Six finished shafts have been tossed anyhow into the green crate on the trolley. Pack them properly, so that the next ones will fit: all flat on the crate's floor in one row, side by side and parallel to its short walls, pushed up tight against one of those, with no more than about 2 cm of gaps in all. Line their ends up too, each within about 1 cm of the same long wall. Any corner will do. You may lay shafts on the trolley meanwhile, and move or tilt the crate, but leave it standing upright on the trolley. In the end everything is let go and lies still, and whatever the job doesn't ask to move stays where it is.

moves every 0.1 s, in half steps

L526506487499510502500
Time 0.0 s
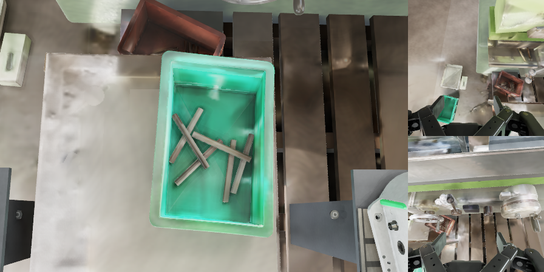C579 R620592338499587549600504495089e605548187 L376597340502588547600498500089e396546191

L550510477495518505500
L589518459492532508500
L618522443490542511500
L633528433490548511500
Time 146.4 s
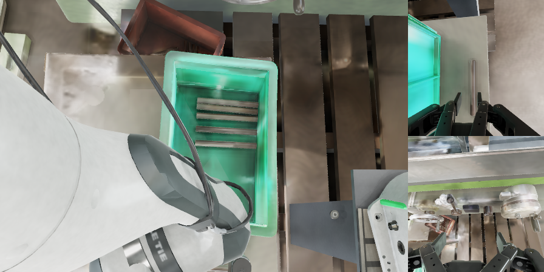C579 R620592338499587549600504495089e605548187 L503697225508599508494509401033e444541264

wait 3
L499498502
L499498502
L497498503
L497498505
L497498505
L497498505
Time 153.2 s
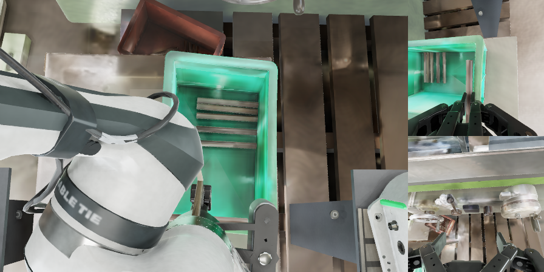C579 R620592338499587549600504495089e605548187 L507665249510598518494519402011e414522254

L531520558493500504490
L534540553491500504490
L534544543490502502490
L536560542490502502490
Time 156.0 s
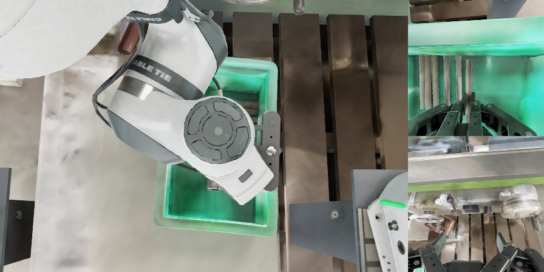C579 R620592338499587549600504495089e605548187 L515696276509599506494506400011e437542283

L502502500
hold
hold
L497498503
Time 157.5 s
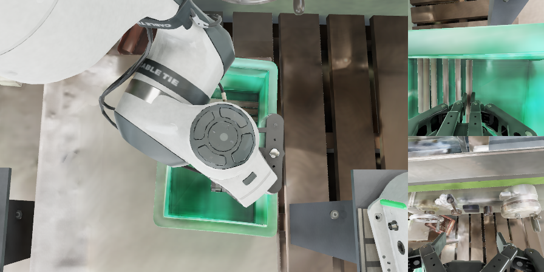C579 R620592338499587549600504495089e605548187 L517698276509599507494508400011e440544283

L518530497
L514526498
L512524499
L512522499
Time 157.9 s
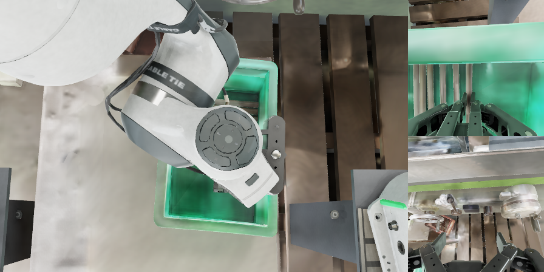C579 R620592338499587549600504495089e605548187 L518701276508599507494507400011e442546283

L508520500
L506518500
L506514499
L506512499
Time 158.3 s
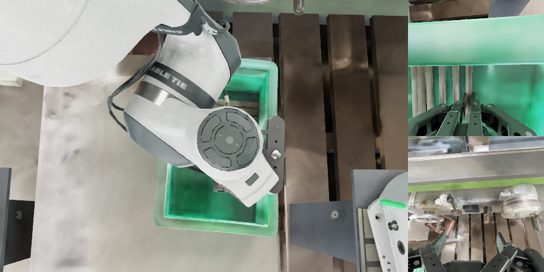C579 R620592338499587549600504495089e605548187 L518702277508599507494508400011e443547284

L505510497
L505508497
L505508497
L505506497
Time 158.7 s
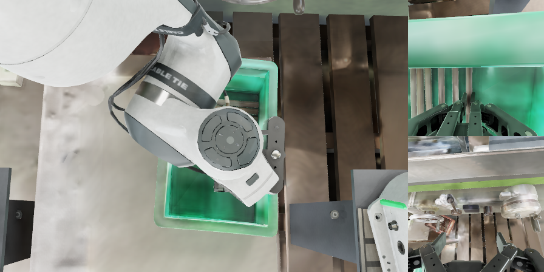C579 R620592338499587549600504495089e605548187 L518703276508599507494507400011e443548284

L504502499
L504500499
L504498499
L504496499
L504496499
L504496499
L504496499
L504496499
L502498500
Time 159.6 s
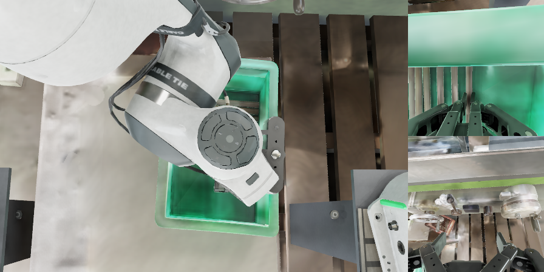C579 R620592338499587549600504495089e605548187 L518703276508599506494507400011e443548284

hold
hold
hold
L498498500501500498514
L496498501501500498508
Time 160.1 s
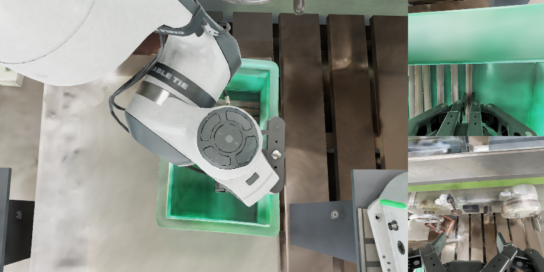C579 R620592338499587549600504495089e605548187 L519703276509599506494507400015e443548284

L492492502500498500508
L481488507
L477482508
L475474506
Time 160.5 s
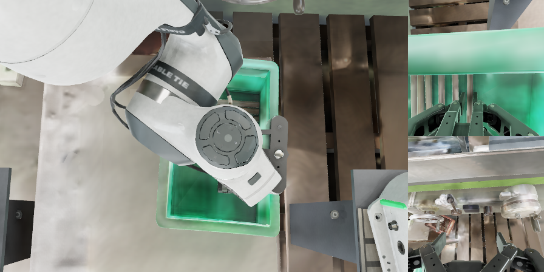C579 R620592338499587549600504495089e605548187 L521702276511599506494507400019e443548284

L475470498499500502500
L472470489494502501500
L470474481492502502500
L470480479490504502500
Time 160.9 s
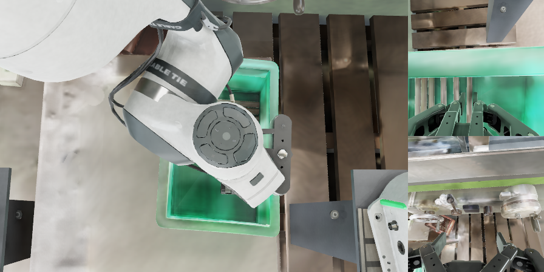C579 R620592338499587549600504495089e605548187 L522698275514599505494506400019e441546284

L470486481490504502500
L469490485491504504500
L472494487493504504480
L476496488493504504480
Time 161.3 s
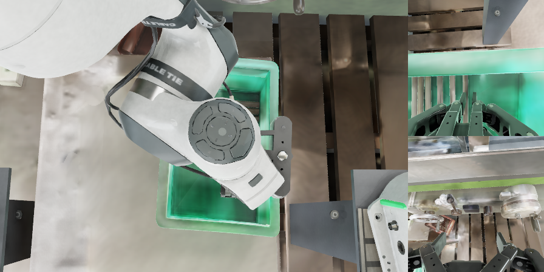C579 R620592338499587549600504495089e605548187 L522697273515599502493503400016e440545285

L480496487495504503483
L477498489495502505493
L475500492495502505500
L474502494496502507500
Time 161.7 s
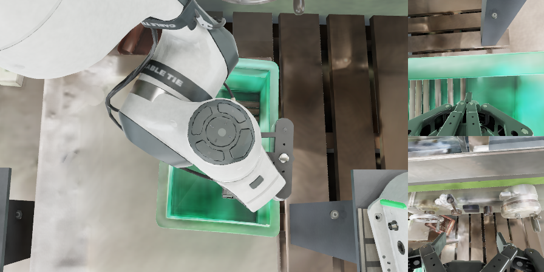C579 R620592338499587549600504495089e605548187 L523696272517599500492502400000e440545285

L472502497498502507500
L473502499498502507500
L471502499498502507500
L473502501498502507500
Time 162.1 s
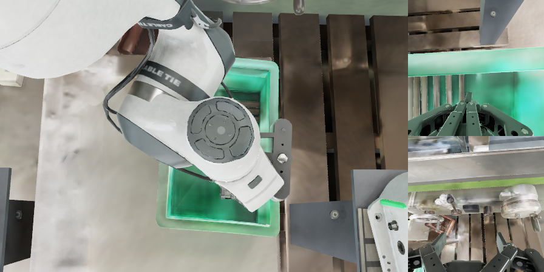C579 R620592338499587549600504495089e605548187 L522696271515599499491500400000e440545285

L480500501
L486498503
L495496503
L499496502
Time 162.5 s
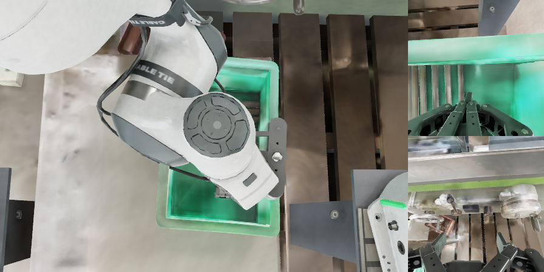C579 R620592338499587549600504495089e605548187 L520697271514599498491499400000e439545286

hold
hold
hold
hold
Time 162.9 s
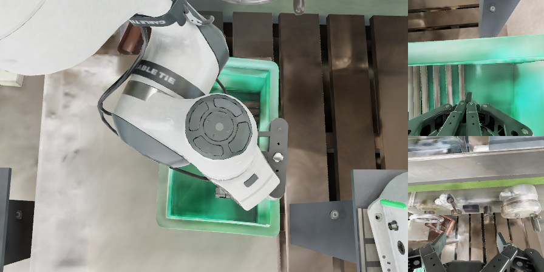C579 R620592338499587549600504495089e605548187 L520696271513599499490500400000e439544286

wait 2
L505514497
L511526495500496498500
L514530497
L514536497
L518536497
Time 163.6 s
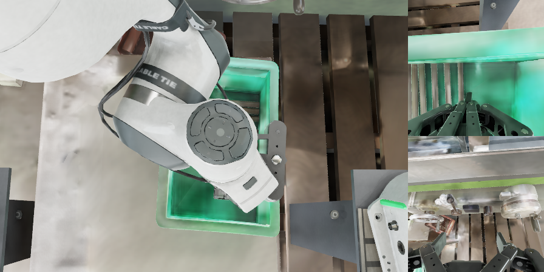C579 R620592338499587549600504495089e605548187 L519698271512599500491501400000e440545285

L520536497
L520536499497498495500
L520534497497498495500
L516532500499498494500
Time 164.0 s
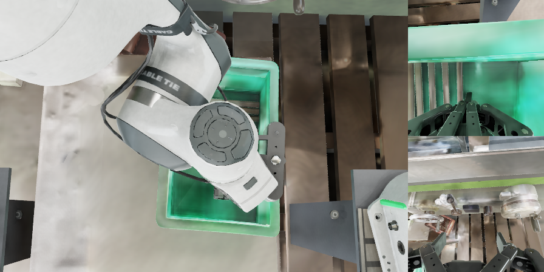C579 R620592338499587549600504495089e605548187 L519701271511599500491501400000e442547285

L511528501499498494500
L512524499498498492500
L514520498498498492500
L516518498496498493500
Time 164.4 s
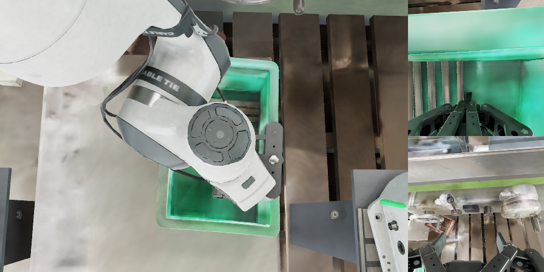C579 R620592338499587549600504495089e605548187 L518702272511599500492501400000e442547285

L514516497497500495500
L515516496497500495500
L515516496497500495500
L514514497497498495500
L510512499
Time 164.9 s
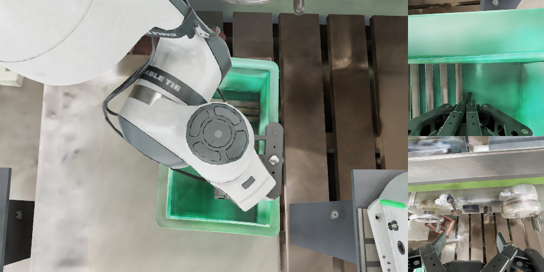C579 R620592338499587549600504495089e605548187 L520703271513599499492500400000e443549285

L506508500
hold
hold
L500496500
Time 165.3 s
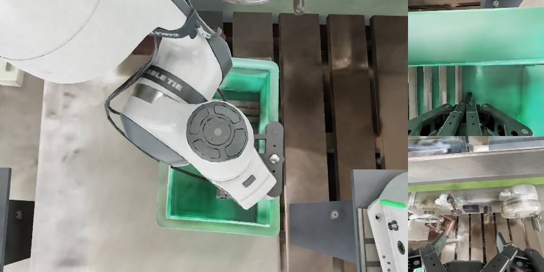C579 R620592338499587549600504495089e605548187 L521704271514599498493499400000e444550286

L498496500
L498496499
L498496499
L498496499
L498496499
L498496500
L498496500
L496496501
L497496511
L497494521
L497494538
L499494552
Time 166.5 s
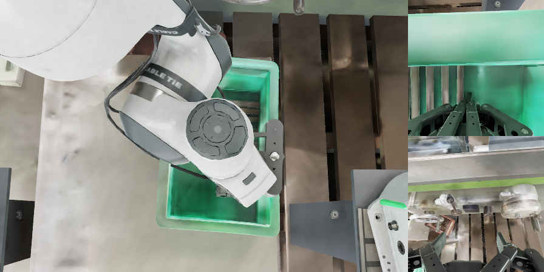C579 R620592338499587549600504495089e605548187 L521704273514599499494500400000e444550287

L499496562
L500498564
L499500562
L500500558
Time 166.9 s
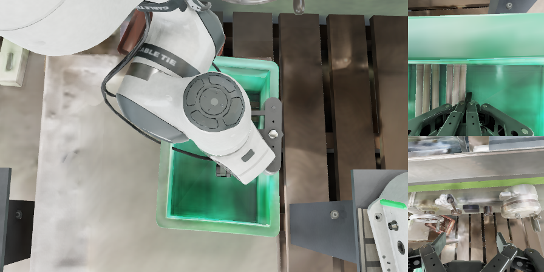C579 R620592338499587549600504495089e605548187 L521703281515599500494501400000e442550290

L502502555499506502500
L501506553499506504500
L500508539497504505500
L499510535503504505500
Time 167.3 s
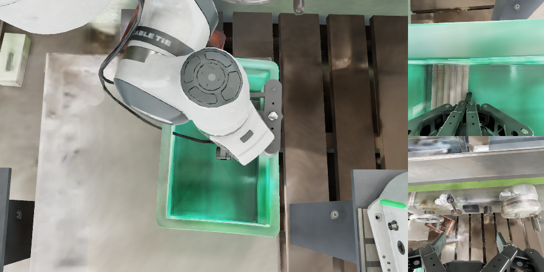C579 R620592338499587549600504495089e605548187 L521702289517599501493502400000e439550292

L498512533507504504500
L499514527508504506500
L498512532512504505500
L497510536517504504500
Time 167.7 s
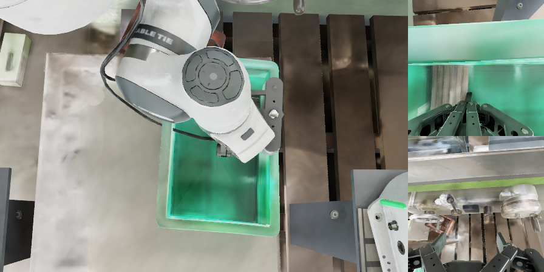C579 R620592338499587549600504495089e605548187 L522703291516599503492505400000e440550292

L496510532516502504500
L497506528511500503500
L498500515507500502500
L496496509
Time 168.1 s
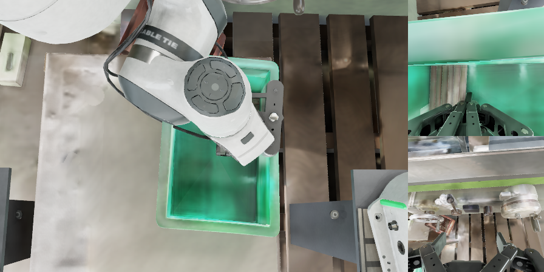C579 R620592338499587549600504495089e605548187 L522703292516598507491509401000e442550289

L497494503
L496492499
L495492497
L494494500
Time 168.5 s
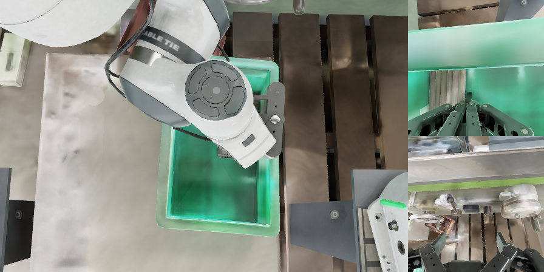C579 R620592338499587549600504495089e605548187 L522703291516598508491509401000e442550289

L490496502
L489496505
L487498507
L489498505
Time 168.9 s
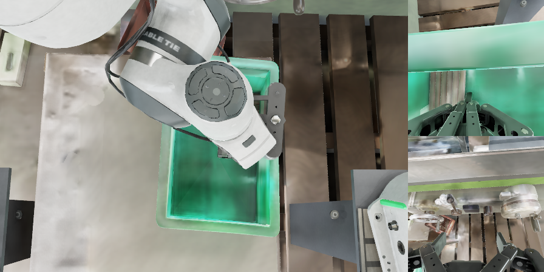C579 R620592338499587549600504495089e605548187 L522703291516598508491509401000e442549288

L491498504
L494498501
L496498499
hold
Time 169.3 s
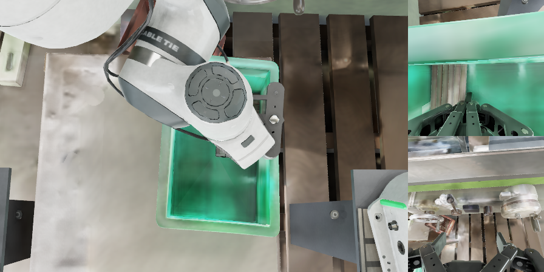C579 R620592338499587549600504495089e605548187 L521702292515598509491510401000e442549288

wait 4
L497496503
L493490504
L492484502
L494476501
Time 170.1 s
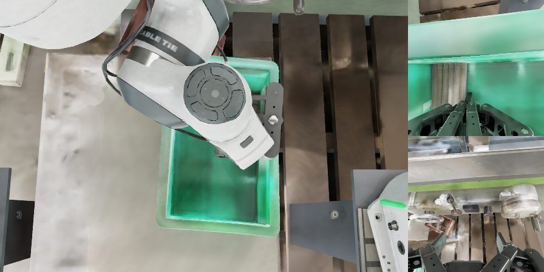C579 R620592338499587549600504495089e605548187 L521701292515598510491511401000e441548287

L486458495497498503500
L478442487495498505500
L465418476492498508500
L453400471490498511500
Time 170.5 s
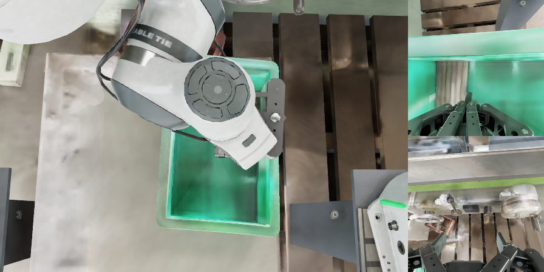C579 R620592338499587549600504495089e605548187 L519694290512599509494509401000e436543286

L445388469491500513500
L440384468491500513500
L438382468491500513540
L438382468490500511540
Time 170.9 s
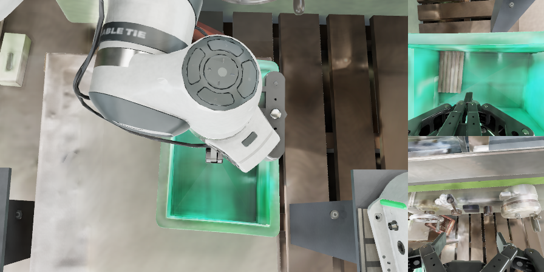C579 R620592338499587549600504495089e605548187 L512678285506600504496504400007e424532280

L443392471492502510540
L448400476494502510540
L464418482496504507540
L480434485497504503540
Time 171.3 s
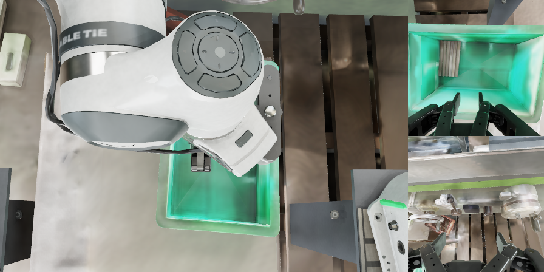C579 R620592338499587549600504495089e605548187 L505665281500600502498502400042e415524268

L491456490496504501540
L500474494496506499540
L505486497496506499534
L509492496493506498525
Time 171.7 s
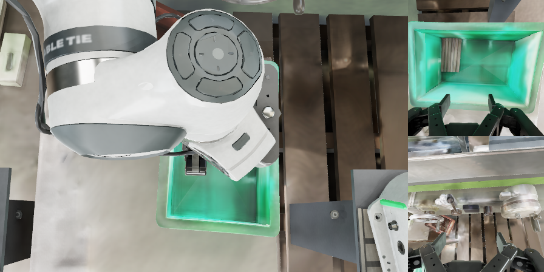C579 R620592338499587549600504495089e605548187 L503662281499600503498503400076e412522262

L511494495493504498516
L511494495493504496508
L512494497495504497500
L512494497495504497500
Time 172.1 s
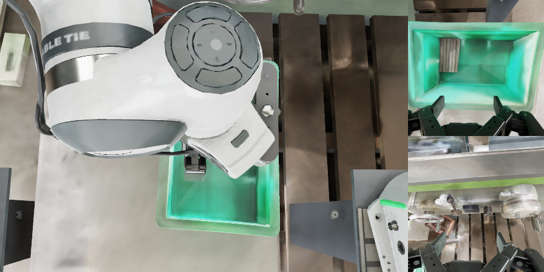C579 R620592338499587549600504495089e605548187 L503662280499600501497501400089e412522262

L512494499
L510496499
L506498500
hold
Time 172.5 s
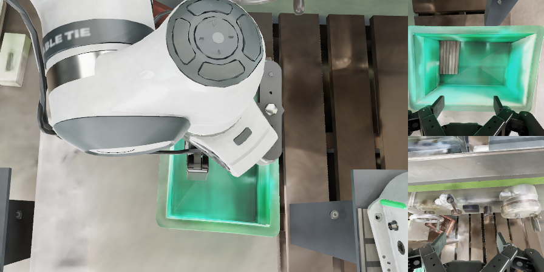C579 R620592338499587549600504495089e605548187 L504661280500600500496500400089e412522262

hold
hold
hold
hold
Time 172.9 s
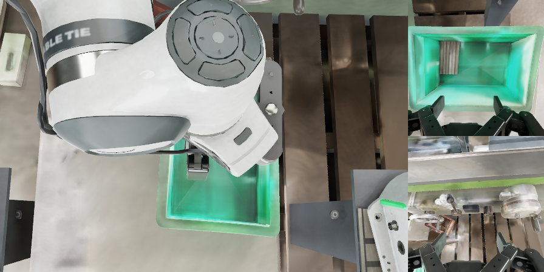C579 R620592338499587549600504495089e605548187 L504661280500600500496500400089e412522262

hold
hold
hold
hold
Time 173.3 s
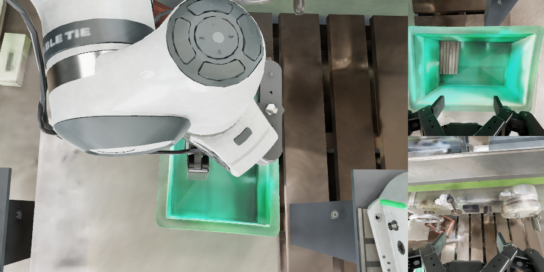C579 R620592338499587549600504495089e605548187 L504661280500600500496500400089e412522262

hold
hold
hold
hold
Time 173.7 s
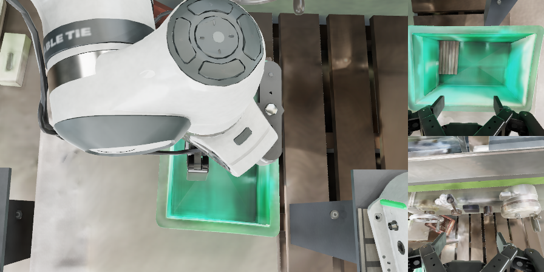C579 R620592338499587549600504495089e605548187 L504661280500600500496500400089e412522263

done
